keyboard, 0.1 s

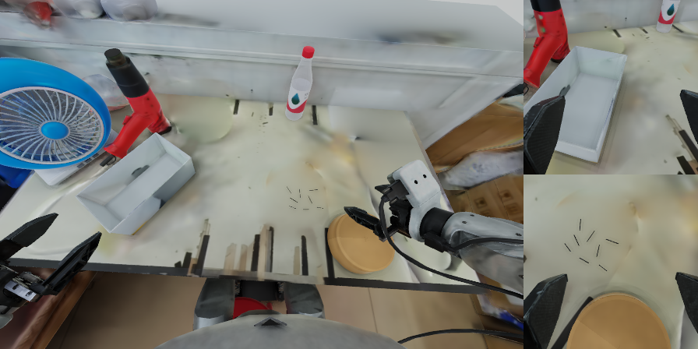R 222 332 126, -34 72 61, 87 0 49, 82. L -276 290 55, 33 25 91, 94 -2 -33, 82. Camera 473, 4 88 47, 100 -4 0

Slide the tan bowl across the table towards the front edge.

R> a1 f6 k1 l1
